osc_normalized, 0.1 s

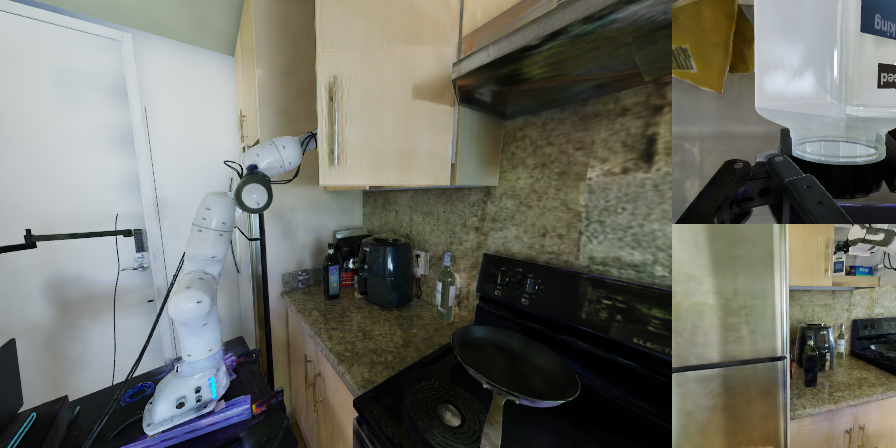R 764 -137 805, 96 -7 -27, 7 100 0, 55. Camera -41 -739 563, 61 78 -14, 79 -61 -1

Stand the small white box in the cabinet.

[-0.003, -0.001, 0.001, 0.000, 0.000, 0.000, 0.64]
